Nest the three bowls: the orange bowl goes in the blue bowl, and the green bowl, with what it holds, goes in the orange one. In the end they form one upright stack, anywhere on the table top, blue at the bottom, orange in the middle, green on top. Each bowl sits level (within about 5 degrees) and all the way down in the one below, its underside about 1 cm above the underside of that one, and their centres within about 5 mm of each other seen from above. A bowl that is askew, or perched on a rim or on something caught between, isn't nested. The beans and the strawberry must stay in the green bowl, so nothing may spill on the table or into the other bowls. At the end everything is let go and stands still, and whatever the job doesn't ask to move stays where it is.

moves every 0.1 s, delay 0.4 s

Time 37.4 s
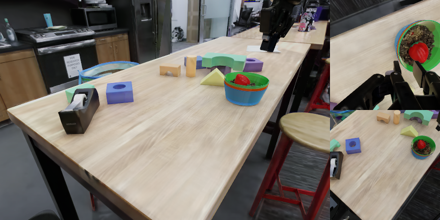C529 R571533396480597487418476448026e612426296

hold
hold
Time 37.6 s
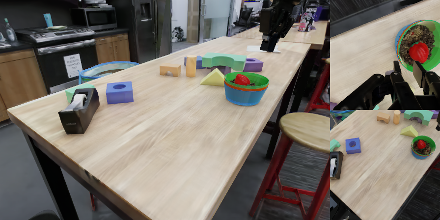C529 R572533396480597487418476448026e612426296

done
